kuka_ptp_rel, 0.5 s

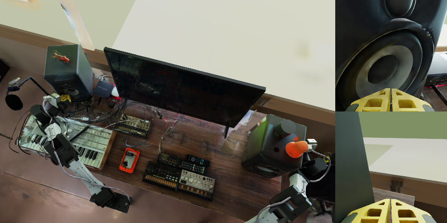R joints -35 139 95 36 -54 -5, 574 -550 146, 94 32 -7, 32 -95 -3, 0. L joints 58 147 108 26 71 9, 445 733 125, 97 -23 -8, -23 -97 7, 0. Camera 45 42 1258, 39 9 -92, 28 -96 2

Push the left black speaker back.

R: PTP_REL {A1 1.16, A2 0.29, A3 1.47, A4 -0.62, A5 -4.14, A6 -0.28}
L: PTP_REL {A1 -1.14, A2 -3.06, A3 -6.12, A4 10.36, A5 -12.64, A6 -0.77}
